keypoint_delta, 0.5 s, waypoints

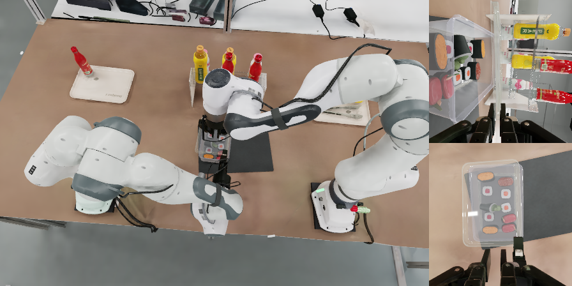R 20 935 458, 1 100 0, 99 -1 -12, 18. L 63 1059 428, 13 18 98, -5 -98 19, 8. Camera 1181, 2 91 41, 100 -2 0

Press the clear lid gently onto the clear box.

R503501501503499498494499500 L509516495498505500498489503
